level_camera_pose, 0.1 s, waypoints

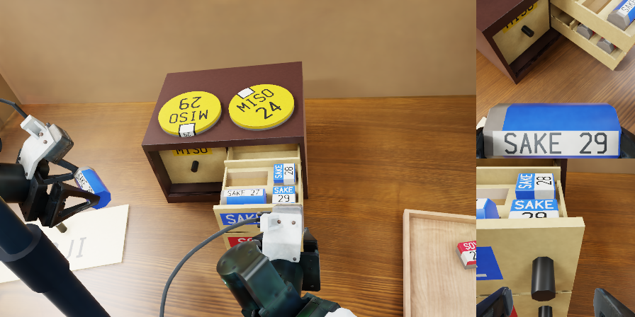R -10 567 376, 17 35 92, 98 -3 -17, 48. L -329 455 428, 60 67 44, 59 -1 -81, 76. Camera 700, -12 71 70, 99 16 0
R498642344517535592598497483048 L418614357560567544559499419076

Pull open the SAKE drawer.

R497635343517533593598500482048 L418614357560567544560499420035
